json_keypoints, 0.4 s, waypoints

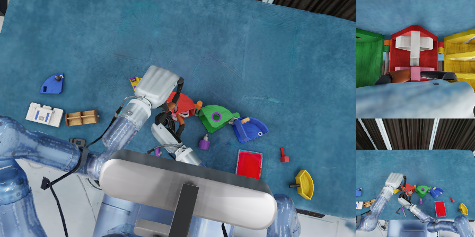R 415 54 85, 89 -15 -43, 16 99 -2, 14, tips 4 103 105, -8 118 132, -13 79 74, -29 85 66, -47 88 59. L 420 51 263, -9 -49 -87, 98 -21 2, 23, tips -3 103 111, 15 127 134, 23 76 92, 36 81 76, 55 87 71. Camera 216 -5 1103, 18 4 -98, 23 -97 0
{"right": {"points": [307.6, 72.1, 136.1, 411.9, 36.7, 85.4, 417.3, 70.5, 84.6], "thumb": [3.6, 103.3, 105.1], "index": [-7.9, 118.0, 131.9], "middle": [-12.9, 78.7, 73.8], "ring": [-28.9, 84.6, 65.7], "little": [-46.6, 87.7, 58.9]}, "left": {"points": [430.3, 110.0, 366.9, 440.9, 46.3, 263.5, 398.8, 55.5, 262.5], "thumb": [-2.6, 102.8, 110.5], "index": [14.5, 126.5, 134.0], "middle": [22.8, 76.0, 91.5], "ring": [36.4, 81.4, 75.5], "little": [54.8, 87.2, 71.4]}}

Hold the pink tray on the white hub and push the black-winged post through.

{"right": {"points": [308.5, 70.1, 135.7, 414.1, 41.6, 85.5, 417.3, 61.4, 84.9], "thumb": [3.6, 103.3, 105.3], "index": [-7.8, 117.5, 131.7], "little": [-46.6, 87.7, 58.8]}, "left": {"points": [430.6, 109.9, 366.8, 429.7, 48.7, 263.2, 410.1, 52.9, 262.7], "index": [14.5, 125.9, 133.8]}}
